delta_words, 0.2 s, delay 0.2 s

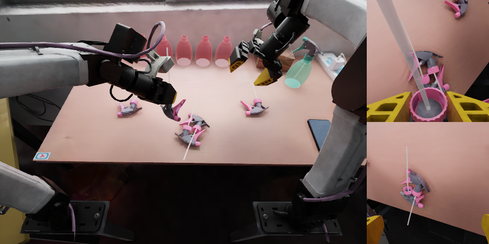R 195 373 453, -46 89 -1, 89 46 -9, 94. L -43 394 378, 65 72 25, 69 -42 -59, 30. Camera 558, 0 81 59, 100 0 0

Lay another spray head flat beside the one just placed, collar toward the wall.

R left 59 up 53 near 26 tipnear 5 cw 2 tipleft 16 close 1 L left 4 up 18 away 13 tipaway 3 cw 4 tipright 17 close 30
